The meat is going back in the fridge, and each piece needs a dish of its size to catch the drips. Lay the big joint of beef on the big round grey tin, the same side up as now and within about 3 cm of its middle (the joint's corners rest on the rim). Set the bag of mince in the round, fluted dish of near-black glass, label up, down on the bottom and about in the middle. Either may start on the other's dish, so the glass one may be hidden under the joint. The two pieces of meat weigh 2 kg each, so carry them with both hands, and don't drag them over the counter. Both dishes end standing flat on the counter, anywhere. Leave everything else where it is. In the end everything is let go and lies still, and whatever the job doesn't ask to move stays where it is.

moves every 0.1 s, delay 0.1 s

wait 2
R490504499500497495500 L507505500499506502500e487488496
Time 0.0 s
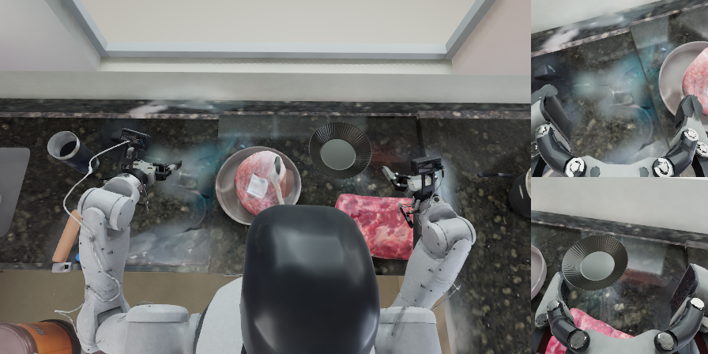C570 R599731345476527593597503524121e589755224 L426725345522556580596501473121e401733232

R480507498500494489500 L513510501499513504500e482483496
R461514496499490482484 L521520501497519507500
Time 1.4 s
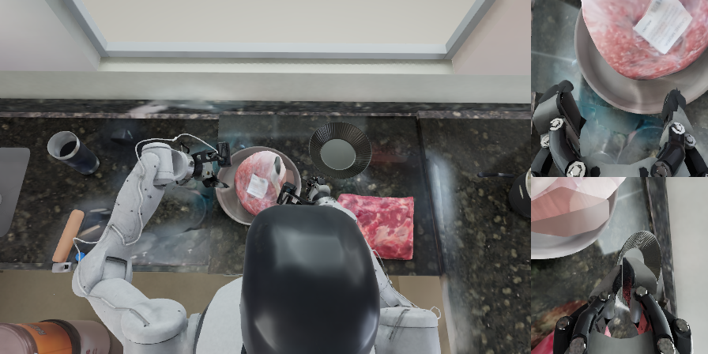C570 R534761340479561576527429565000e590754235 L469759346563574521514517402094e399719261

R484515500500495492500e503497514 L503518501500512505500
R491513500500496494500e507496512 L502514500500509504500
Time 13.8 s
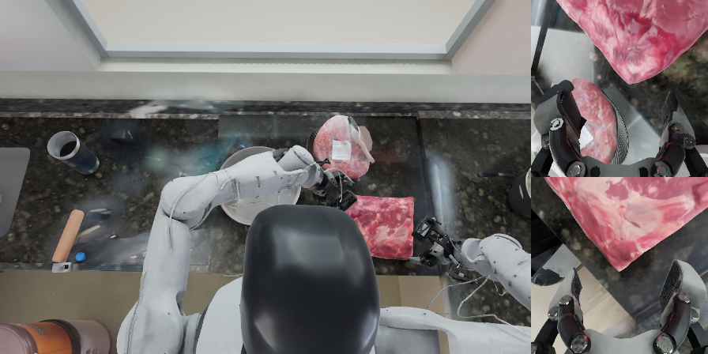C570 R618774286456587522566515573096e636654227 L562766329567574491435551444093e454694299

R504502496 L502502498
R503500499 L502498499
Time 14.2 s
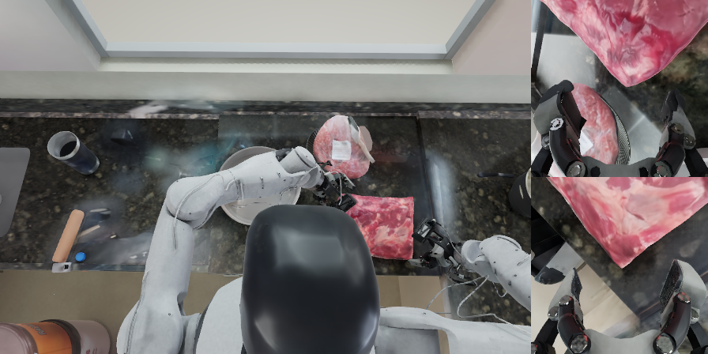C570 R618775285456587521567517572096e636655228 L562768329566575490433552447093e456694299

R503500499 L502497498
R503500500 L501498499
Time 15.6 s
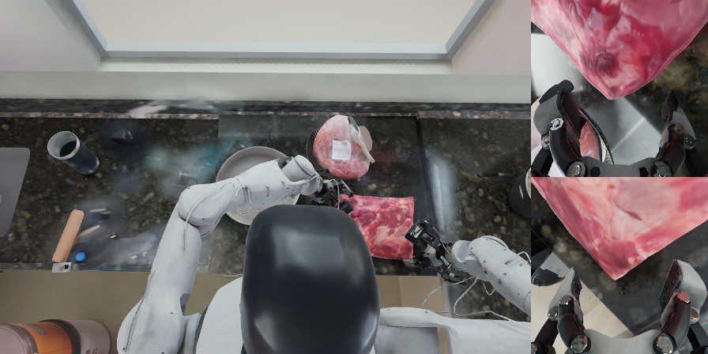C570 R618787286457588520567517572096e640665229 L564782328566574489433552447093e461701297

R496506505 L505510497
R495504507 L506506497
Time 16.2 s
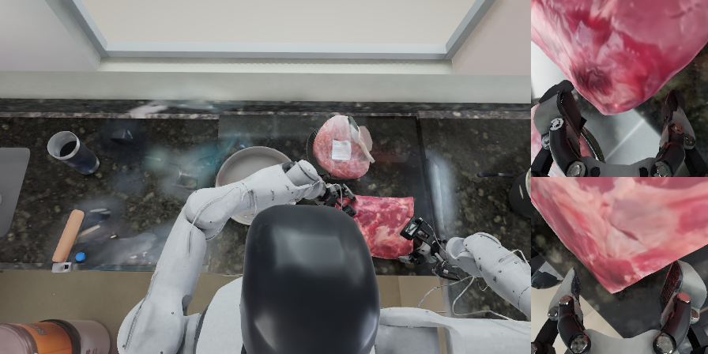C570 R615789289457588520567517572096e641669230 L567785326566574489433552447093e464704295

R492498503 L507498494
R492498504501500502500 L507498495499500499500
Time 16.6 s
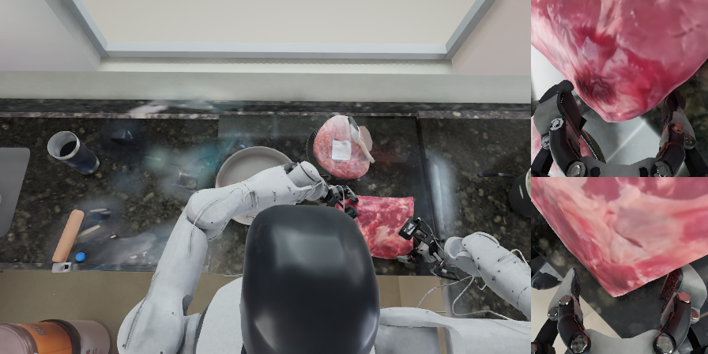C570 R614789289456587520567517573096e641669230 L568785324567573488433552447093e465704295

R494498503501500502491 L503499497499500499491
R494498502501500502491 L503499498499500499491
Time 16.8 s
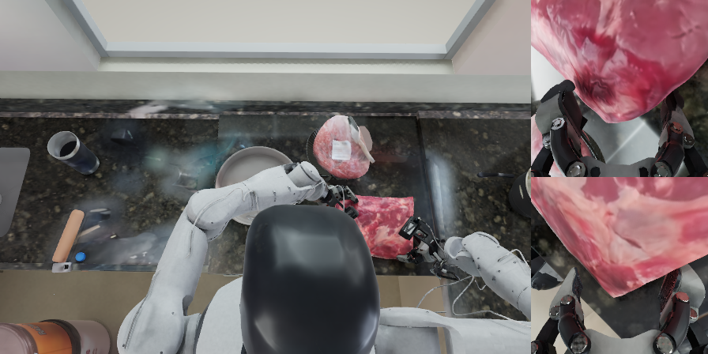C570 R614789289456587520567517573092e641669230 L568785324567573488433552447090e465704295

R493499502500500502491 L503498498499500499491
R493499501500499502491 L504498498500500499491
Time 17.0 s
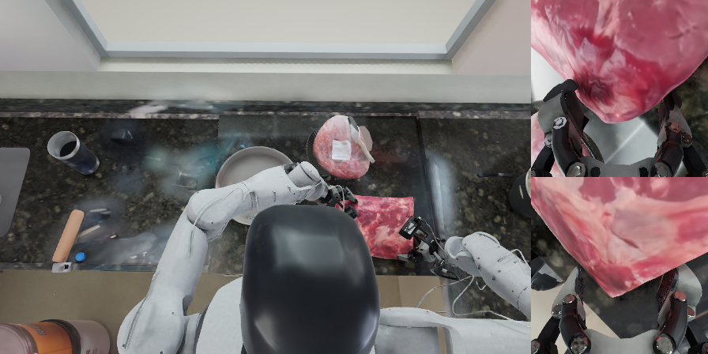C570 R615789290456587521567516572087e641669230 L568785324567573487433552447086e465704295

R492499500500499502491 L504498499500500499491
R491499500500499503491 L504498499500500499491
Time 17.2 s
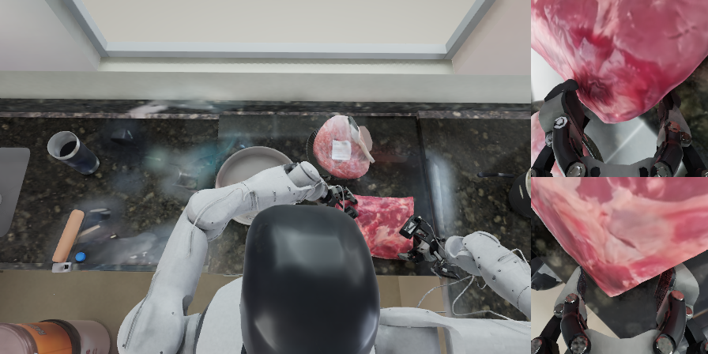C570 R615789290457588521567516573082e641669230 L568785324567573487433552447085e465704295

R491499499500499503491 L504498499500500499506
R490499498500499503491 L504497499
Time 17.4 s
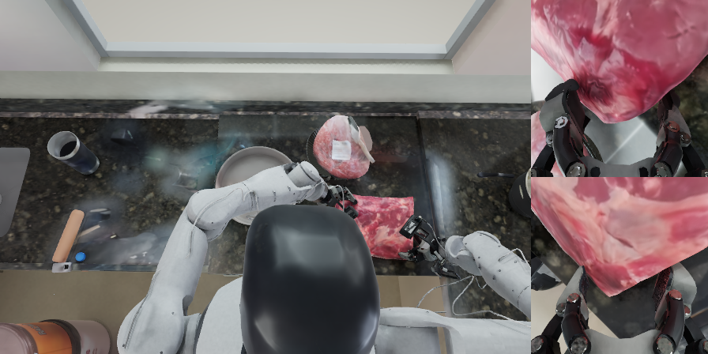C570 R615789290457588521567516573078e641669230 L568785324566574487433551447084e465704295

R490499498500499503491 L505497499
R490499498500499503492 L505498499
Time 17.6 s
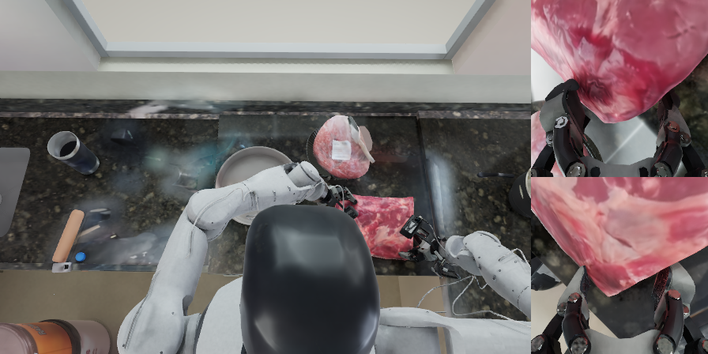C570 R616789290457588521567516573076e641669230 L568785324566574487433551447084e465704295

R489499498500499503493 L504498499
R489499498500499503494 L504497499
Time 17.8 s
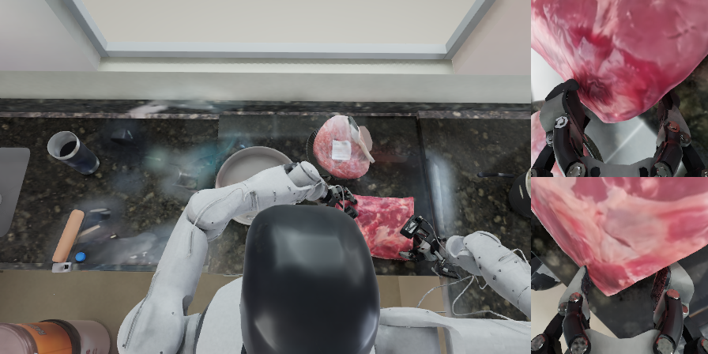C570 R616789290457588521567515573074e641669230 L568785324566574487433551447084e465704295

R489499498500499503495 L504497499
R489499498499499503506 L504498498
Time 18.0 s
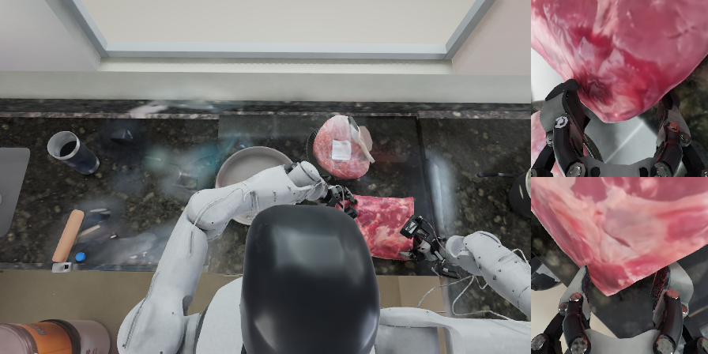C570 R616789290457588521567515573073e641669230 L568785324566574487433551447084e465704295

R489499498 L504498498
R489499498500499503500 L504497499
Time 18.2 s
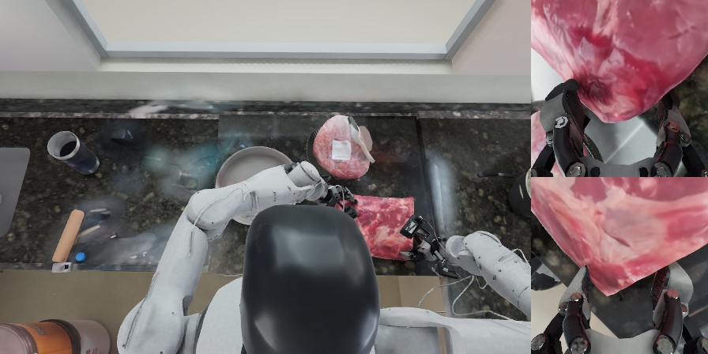C570 R616789290457588521567516573073e641669230 L568785324566574487433551447084e465704295

R488499498500499503500 L504497499
R488499498500499503500 L504498498
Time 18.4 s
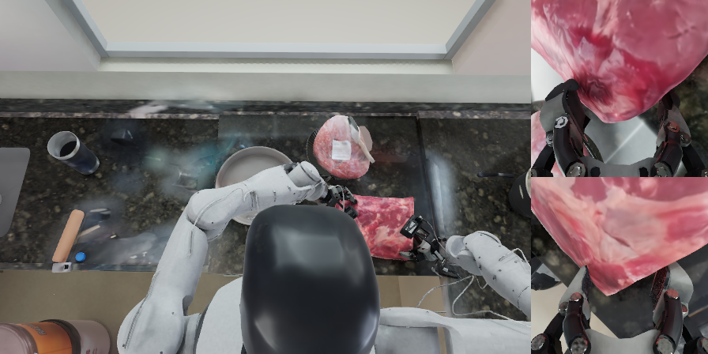C570 R616789290457588521567515573073e641669230 L568785324566574487433551447084e465704295

R489499498500499503500 L504498498
R489499498500499503500 L504497499
R488499498500499503500 L504497499
R488499498500499503500 L504498498
R486499499500499504500 L507497496499500498500
R482498502500499504500 L511496492
R478497504500499505500 L515495489499501497500
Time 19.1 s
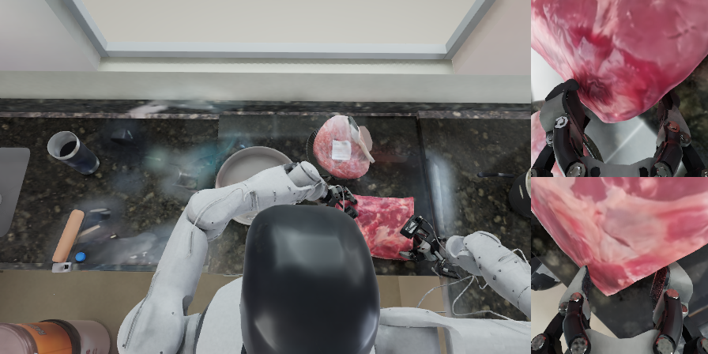C570 R616789290457588521567515573073e641669230 L568785324566574487433551447084e465704295

R475496506501499505500 L518494486498502496500
R472495507502499506500 L520493483498502496500
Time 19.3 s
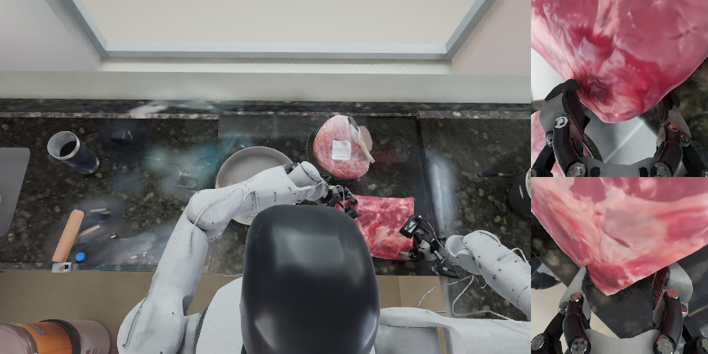C570 R616789290458588520567516572072e641669230 L568785324566574487433551447084e465704295

R471494508503499507500 L522491481498502495500
R471493509503499508500 L523490480498503495500
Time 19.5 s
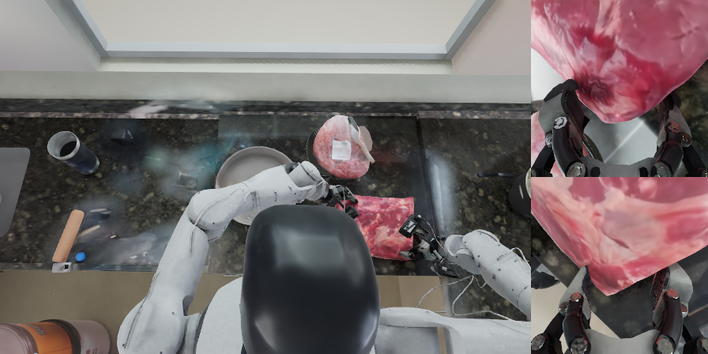C570 R616789290459589520568515572072e641669230 L568785324566574487432551447086e465704295

R471492509504499508500 L523489480497503494500
R472492510504499508500 L522488480497503494506
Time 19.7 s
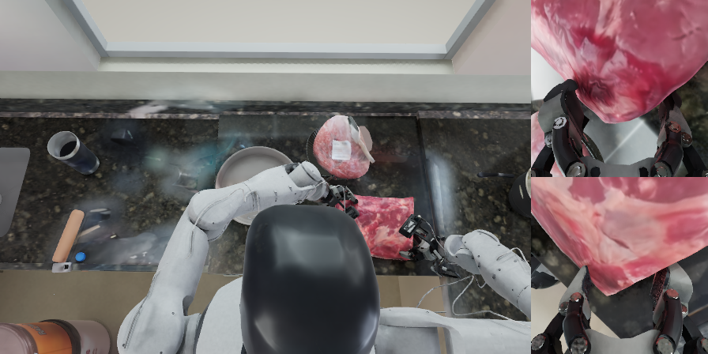C570 R616789291459589520568515572072e641669230 L568785324566574488432551447087e465704295

R473492510504499508500 L521487481497503494500
R474491510504499508500 L521487481497503493500
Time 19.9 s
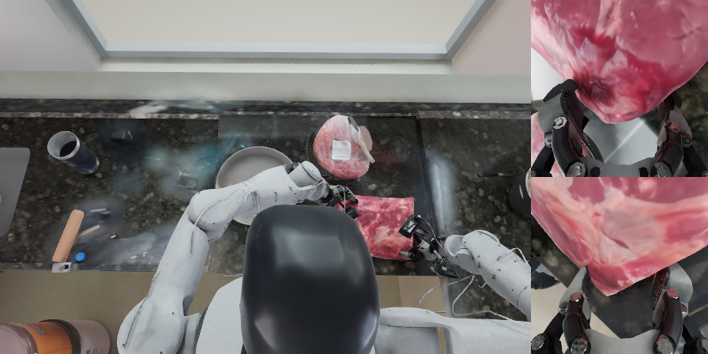C570 R616789291459589520568515572072e641669230 L568785324566574487432551447087e466704295

R476491510504499508500 L522486481497503493500
R477486509504499508500 L521481482497503493500
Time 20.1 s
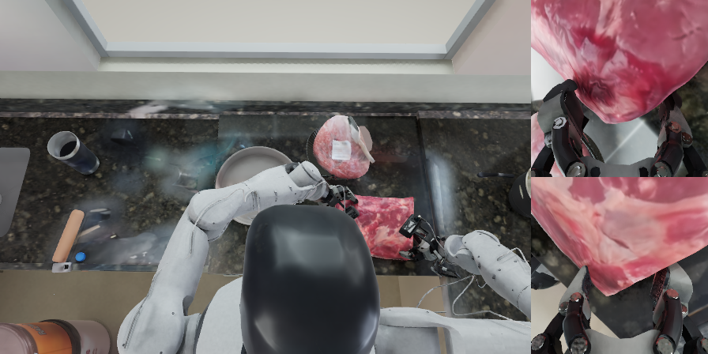C570 R616789291458589521568515572072e641669230 L569785324566574487432551447087e465704295

R477482509504499508500 L520476482497503493500
R476474511504498507500 L518467484497503494500
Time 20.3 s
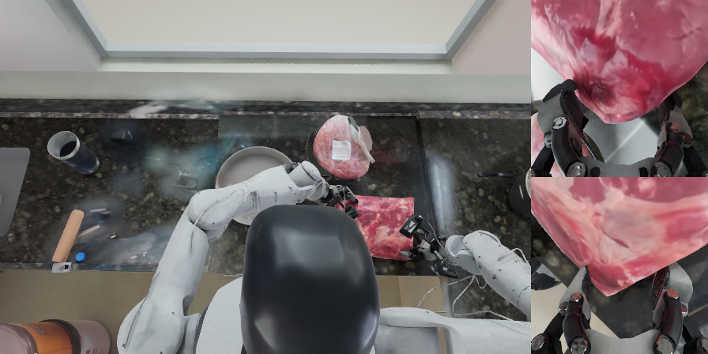C570 R616788291457588521567515572073e641668230 L568785324566574487432551447088e465704295

R474469511503498507500 L516460486497502494500e491494504
R471471513503497506500 L515461491497501493500e489495503
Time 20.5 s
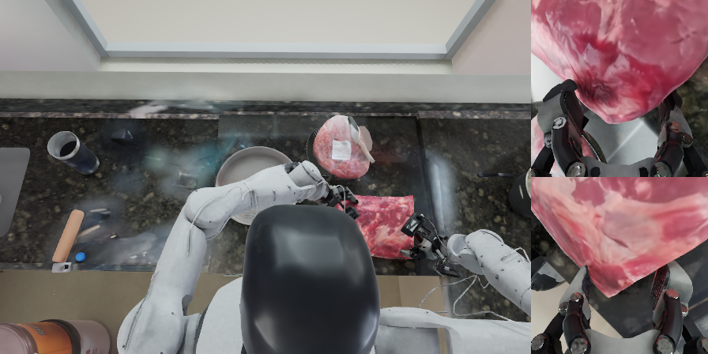C570 R615784292457587522567515572073e640666229 L568782323565575487432550447088e463703296

R470477514503497505500 L514466492497500492500
R472485510502497506500 L516473490498501493500
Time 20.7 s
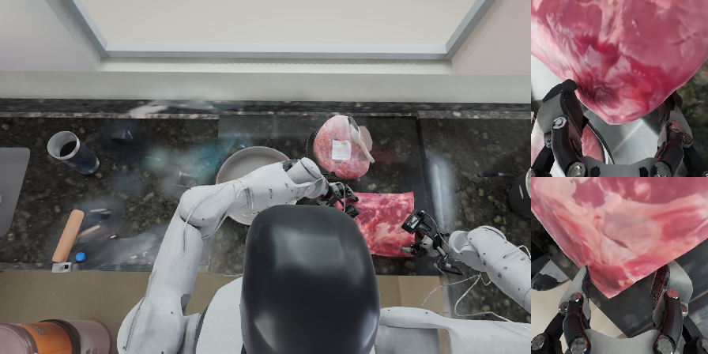C570 R614780293457587522567515573072e640664229 L566779324565574487432550447088e461702296

R474489507502498507500 L520477487497502493500
R476491505502498507500 L523479485497502493500
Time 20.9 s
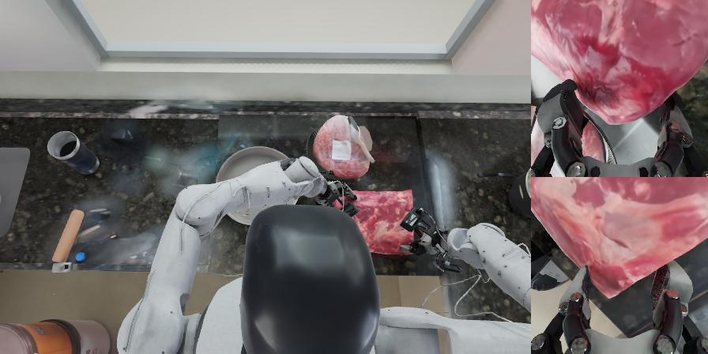C570 R613779294457587522567514573072e640663229 L565778324565575488432551446088e459701297

R476492505502498506500 L524479485497502492500
R476492505502498506500 L524479485497502492500
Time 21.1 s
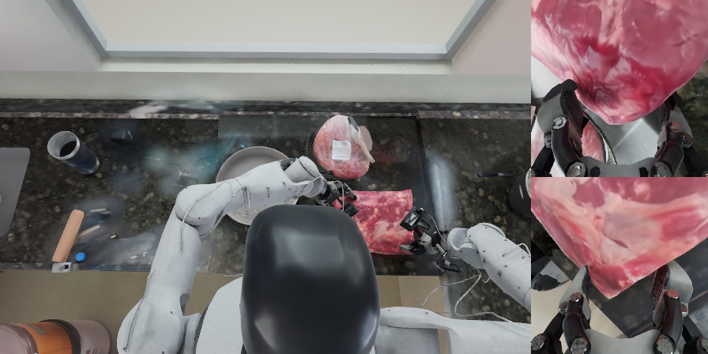C570 R613779294457587522567515573072e640663229 L565778324565575488432550446088e459701297

R476492505502498506500 L524479485497502492500
R476492505502498507500 L524478485497502492500
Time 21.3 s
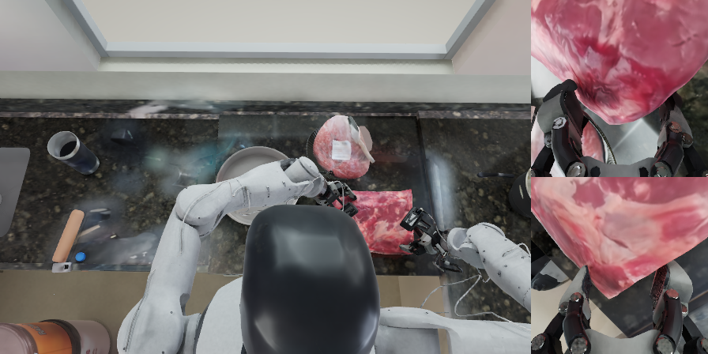C570 R613779294457588522567514573072e640663229 L565778324565575488432550446088e459702297

R476492505502498507500 L523478485497502492500
R476492505502498507500 L523478485497502492500
R476492505502498507500 L524478485497502492500
R476492505502498507500 L524478486497502492500
R476492505502498507500 L524478486497502492500
R467483511502497507500 L512470492497501492500
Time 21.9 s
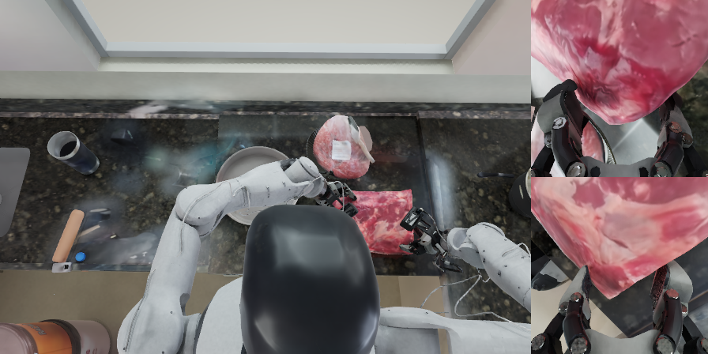C570 R613779294457588522567514573072e640663229 L565778324565575488432550446088e459701297

R457475518502495507500 L502462497497500492500
R448471521503494507500 L494459502498499493500
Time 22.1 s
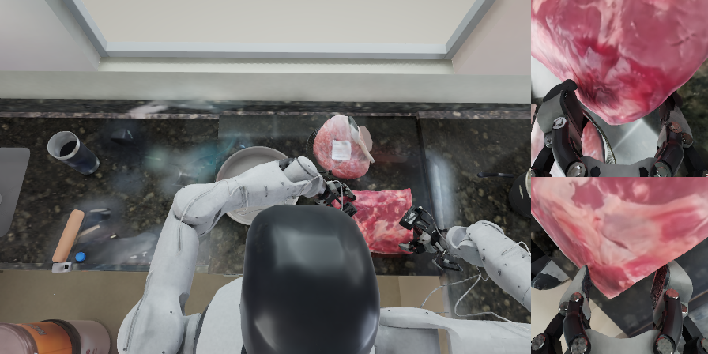C570 R611777296457588521567515573072e640663229 L563776325566574488433550445088e457701297

R446473519503495507500 L493461501499500493500
R446475517503495507500 L493463500498500493500
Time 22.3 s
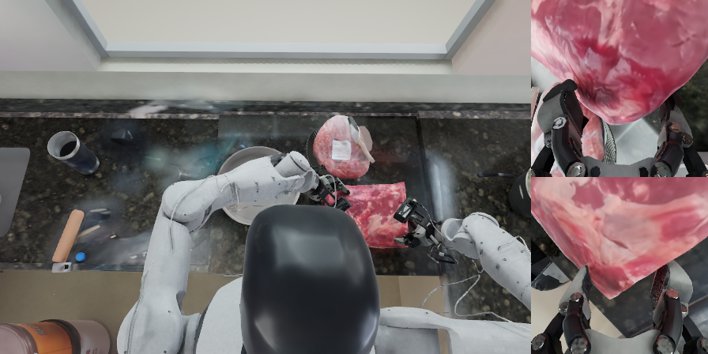C570 R606773300457588521565514574072e640664229 L558772328566575490434550444088e451698298

R444478515502495507500 L492465500498501493500
R442480513502496507500 L490467499498502492500
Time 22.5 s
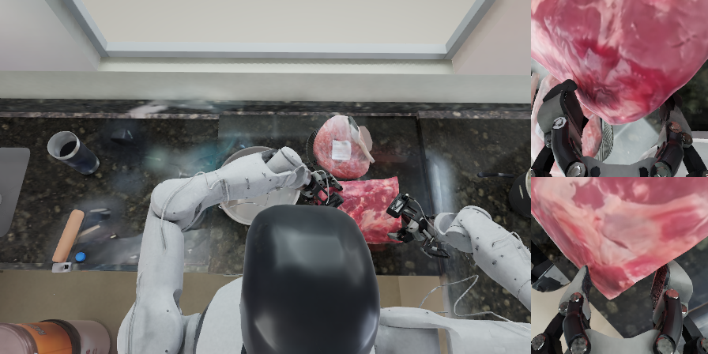C570 R600770303457588520564514575072e640665230 L551770330565575491434550443088e445696299

R441481511502496507500 L490468498498502492500
R440482508502496507500 L489471497498503492500
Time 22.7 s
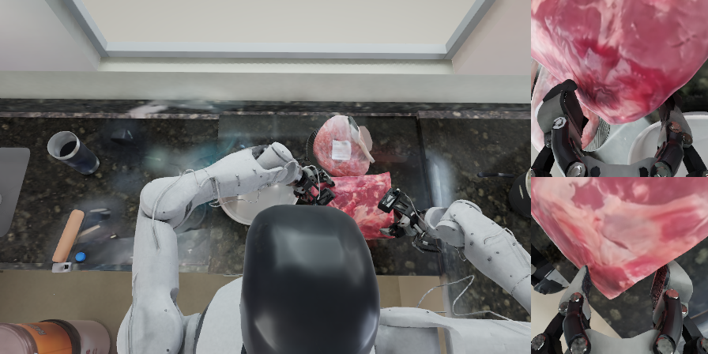C570 R594768306457588520564514575072e641669231 L545768333565575491435550443088e440694299

R439483506503497507500 L489473496499504492500e481484499
R439484504503497508500 L488474496499504492500e481483498
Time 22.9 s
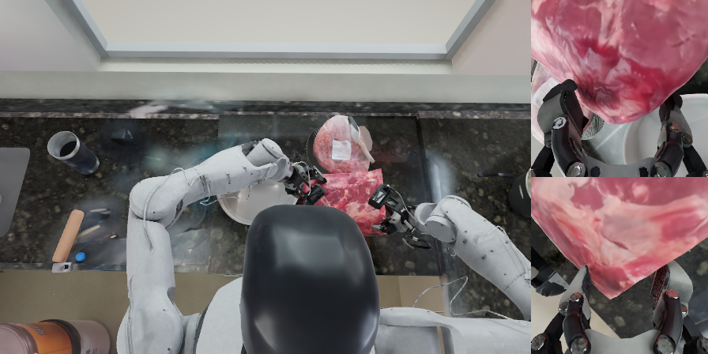C570 R587767308458589520565513575072e642676232 L538766335566575491435550443088e435692298

R439484503502497508500 L489475495498504493500
R439485503502498508500 L489475496498504492500
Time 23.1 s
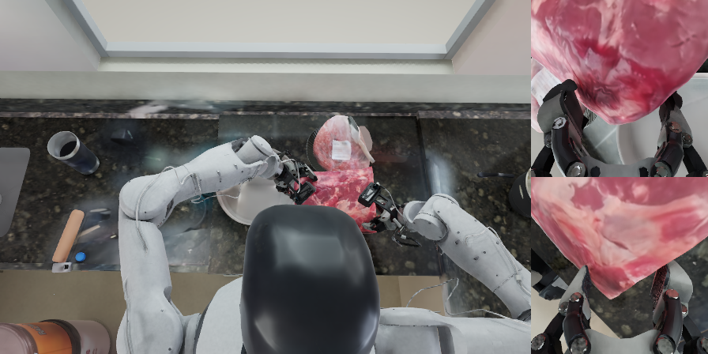C570 R580767309458589520565514575072e643686232 L531765336565575490434550443088e430690297

R438483503503498508500 L488475497499504492500
R439482504504497508500 L489476497499504492500
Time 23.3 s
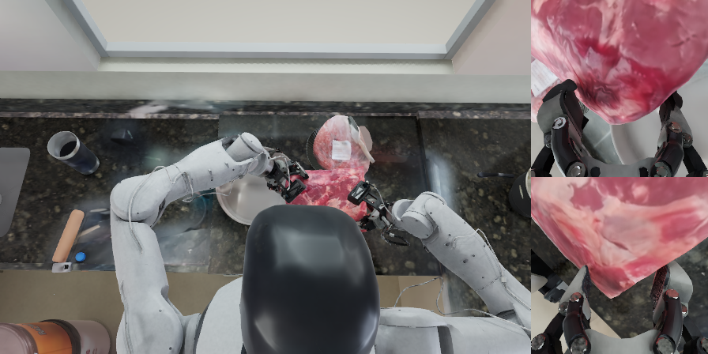C570 R572766310458589520566514573072e641701233 L524765338565575490434550444088e426688296

R440484503504496507500 L489477496499505492500
R441485502503497507500 L490478495499505492500
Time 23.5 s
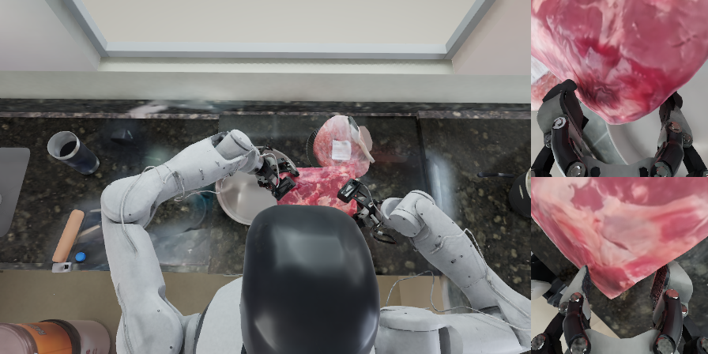C570 R565766311458588521567514573072e638711236 L516764339565575490433550444088e422686295

R441485503503497507500 L490478497498504492500
R441485504504496507500 L490478499498504492500
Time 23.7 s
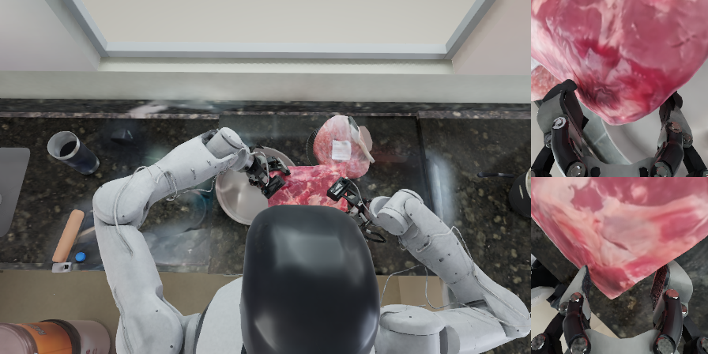C570 R557765313458588522568514572072e634718240 L509764341565575489433550445088e419685294

R442485504503495506500 L489478500499504492500
R443486505503495506500e477514533 L490479501499503492500
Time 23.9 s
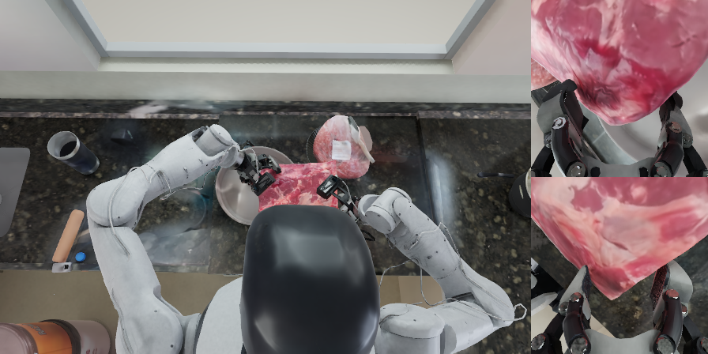C570 R550765314458588523568514572072e630723246 L502764342565575488433549445088e416684292

R444487507503495506500e478508534 L490480503499503492500
R446488508503494506500 L490480504499503492506
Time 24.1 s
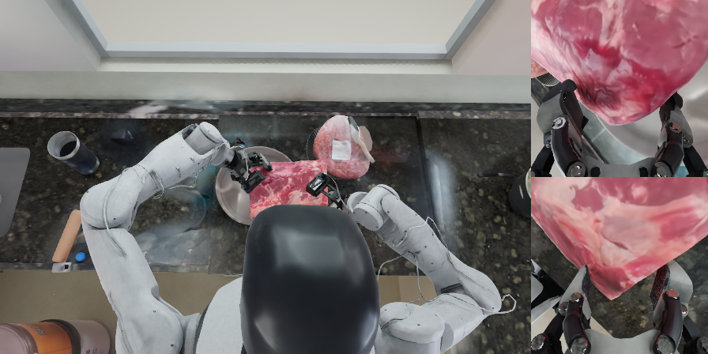C570 R542765316458588522568514572073e625726252 L495764344565575488433549445089e414683291

R447489511503493506500 L491481505499501492500
R448490512502493506500 L491483507499500492500
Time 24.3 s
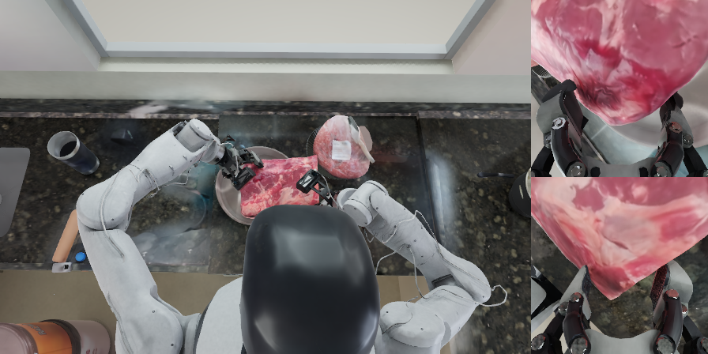C570 R536765319457587522566514573073e621728257 L488764347565575489433549444090e412683290

R449490512502493505500e475498534 L492484508499501492500
R461489506502494505500e488490525 L505483502499502492500
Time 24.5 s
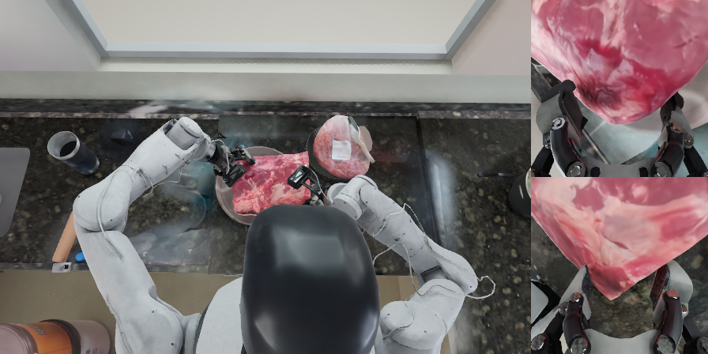C570 R531765322456587522565514574073e617730261 L483764349565575490434549443090e411683289

R466492506503494505500 L510487502500501492500
R466496508503494505500 L511491502500501492500
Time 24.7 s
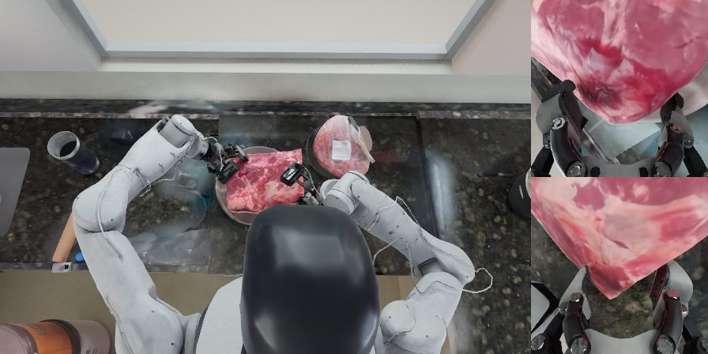C570 R526766324456587521564515575073e615727267 L477765351565575491435550442090e410683289

R464496507502493505500 L509492502499501492500
R466494505502493506500e488494517 L512490501499502492500
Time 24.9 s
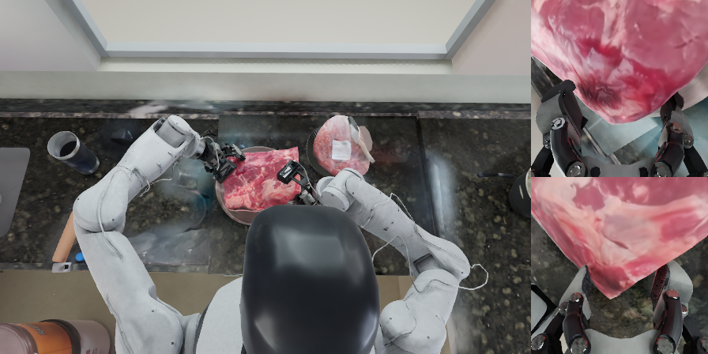C570 R523768327456587520563514576073e612727269 L474766353566575493436550441090e410684289

R469492504503494506500e491491516 L516489500499502493500
R476490500503495505500 L523487497499503492500
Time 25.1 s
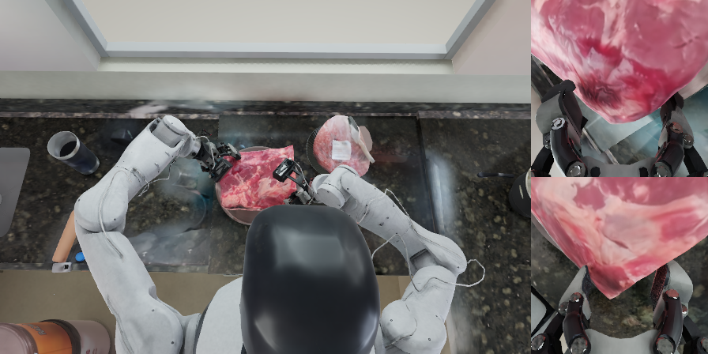C570 R520769329455587519561515577073e611726272 L471768354566575494437550440090e410685289

R478491498502496505500 L527488495499504492500
R477493498502496505500 L527490495499503492500
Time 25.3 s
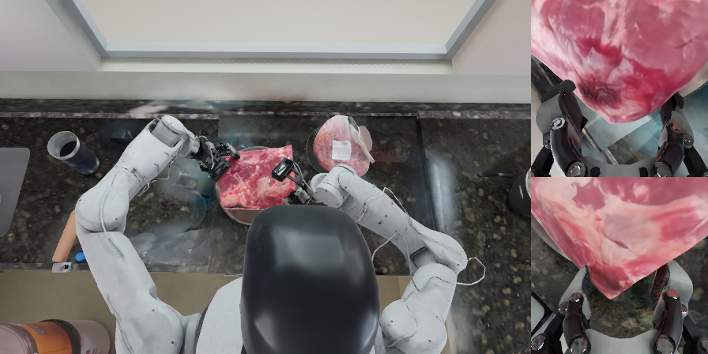C570 R520770329455587519561515578073e611726273 L470768355566575494437550440090e411686289

R476493498502495505500e495496508 L527491495499503492500
R476493497502495505500e496495508 L527490495499503492500
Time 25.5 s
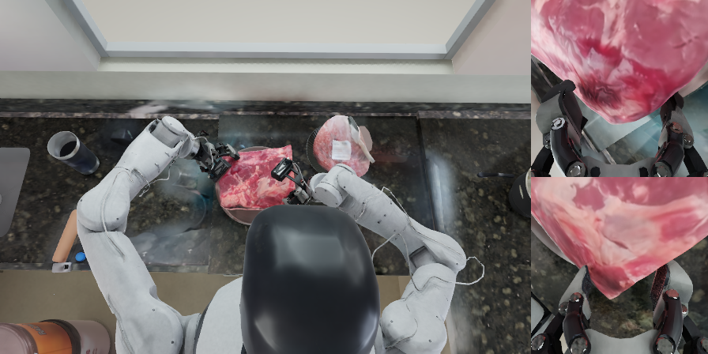C570 R519771330455587519561515578073e610725273 L470770355566575494438550440090e411686289

R478492497503495505500 L529489496500504492500
R478492497503496506500 L530489496500504492500
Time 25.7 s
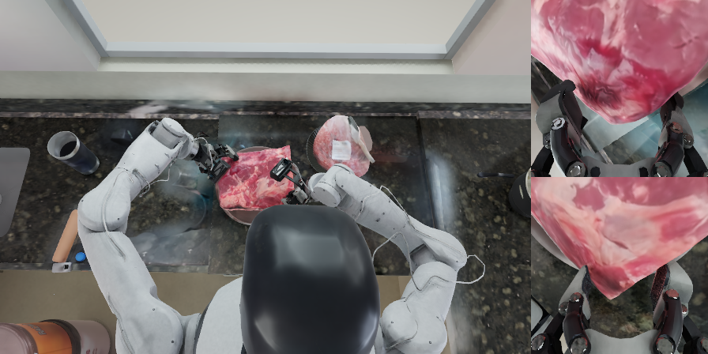C570 R519772330455588518561515578073e610724274 L469771355566575494438550440090e411687289

R478492497502496506500 L530488496499504492500
R478490496502496506500 L530486496499504492500
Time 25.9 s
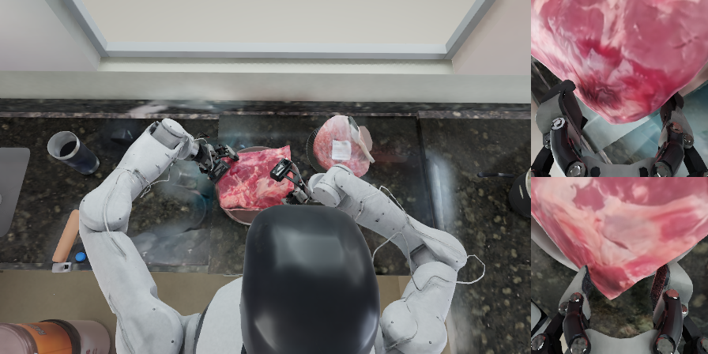C570 R519773330455587519561514578073e610724274 L469772355566575494438550440090e411688289

R478487495502495505500 L530485495499504492500
R477487494502495505500 L529485494499504492500
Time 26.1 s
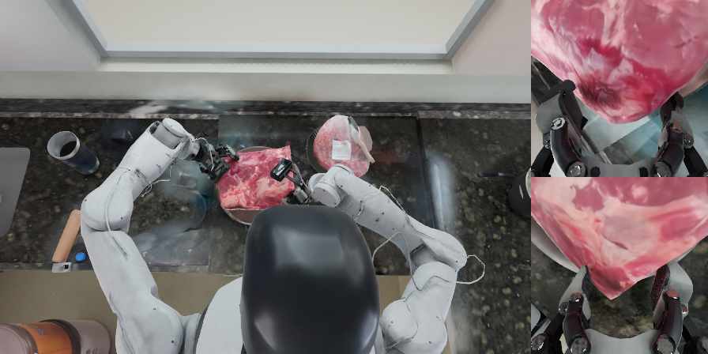C570 R519774331455587519561515578073e610725274 L470772355566575494438550440090e412688289

R477487494502495506500 L530485494499504492500
R477486494502495506500 L530484494499504493500
R477486494502495506500 L530484494499504493500
R477486494502496506500 L530485494500504492500e503503501
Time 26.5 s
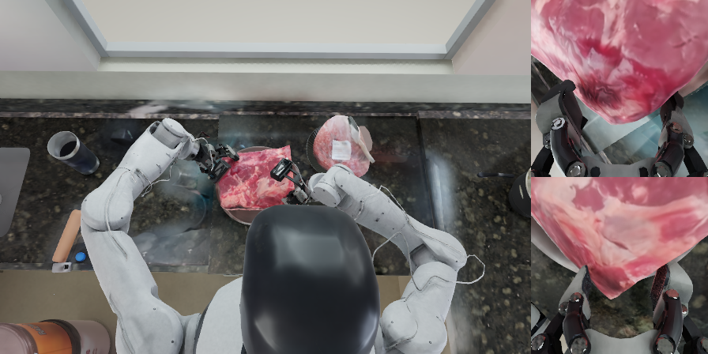C570 R519774331455587519561514578073e610725274 L470772355566575494438550440090e412688289

R477486494502496506500 L530485494500504492500e503503501
R477486494502495506500 L529484494499503492500
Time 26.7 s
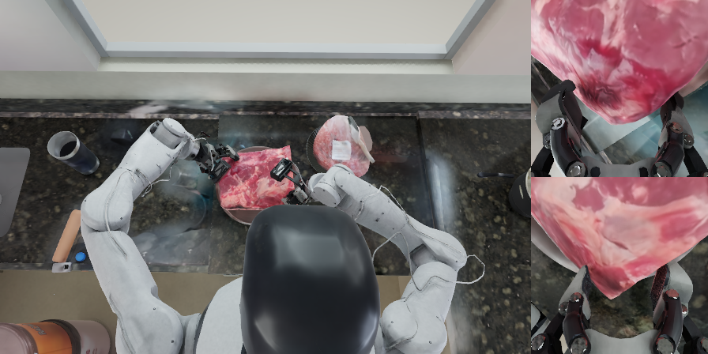C570 R519774331455587519561515578073e610725274 L470772355566575494438550440091e412688289

R477486494502495506500 L529485494499503493506
R477486494502495506500 L529485494499504492500
